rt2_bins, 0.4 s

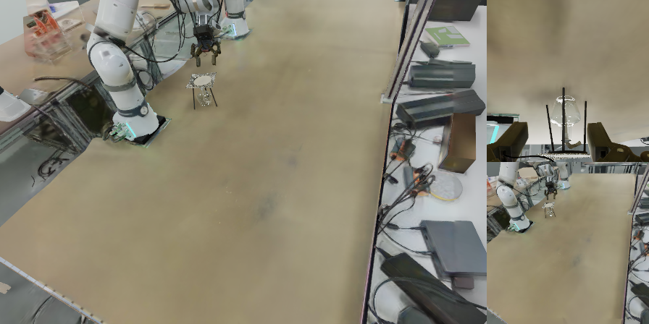R 122 418 114, 28 -74 -62, 94 33 3, 64. Camera 858 -592 752, -34 56 -75, 91 40 -11

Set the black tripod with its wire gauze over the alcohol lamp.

0 128 128 128 128 128 128 2
